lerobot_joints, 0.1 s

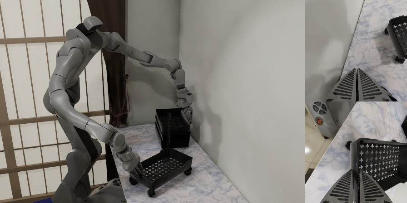R joints -43 -54 -22 -76 -68 58 22, 418 -273 101, 21 45 -87, 36 79 49, 18. L joints 8 48 49 -98 -40 79 -13, 566 255 220, 29 -7 -96, -62 -77 -13, 2. Camera 972 -1612 1061, -32 88 -34, 94 34 0
{"right_j1.pos": -43.3, "right_j2.pos": -53.6, "right_j3.pos": -22.2, "right_j4.pos": -76.3, "right_j5.pos": -68.2, "right_j6.pos": 58.1, "right_j7.pos": 21.9, "right_grip.pos": 15, "left_j1.pos": 8.4, "left_j2.pos": 48.3, "left_j3.pos": 48.7, "left_j4.pos": -97.9, "left_j5.pos": -40.1, "left_j6.pos": 79.2, "left_j7.pos": -13.2, "left_grip.pos": 2}

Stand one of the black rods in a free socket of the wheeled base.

{"right_j1.pos": -39.2, "right_j2.pos": -52.4, "right_j3.pos": -24.4, "right_j4.pos": -74.8, "right_j5.pos": -70.3, "right_j6.pos": 61.4, "right_j7.pos": 20.7, "right_grip.pos": 12, "left_j1.pos": -4.5, "left_j2.pos": 57.5, "left_j3.pos": 66.3, "left_j4.pos": -102.3, "left_j5.pos": -52.3, "left_j6.pos": 79.4, "left_j7.pos": -5.1, "left_grip.pos": 3}
